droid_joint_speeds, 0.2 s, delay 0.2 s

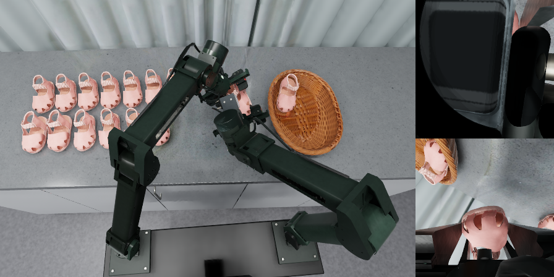R joints 37 83 49 -8 41 0, 365 -114 158, 84 -18 -51, -8 89 -45, 67. L joints -34 127 121 -52 20 -47, 425 -102 172, 22 -58 -79, -6 80 -60, 61. Camera -23 17 823, 41 -3 -91, -7 -100 0

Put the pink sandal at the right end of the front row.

[0.00, 0.00, 0.00, 0.00, 0.00, 0.00, 0.28, 0.00, 0.01, 0.02, 0.00, 0.01, 0.00, 0.43]
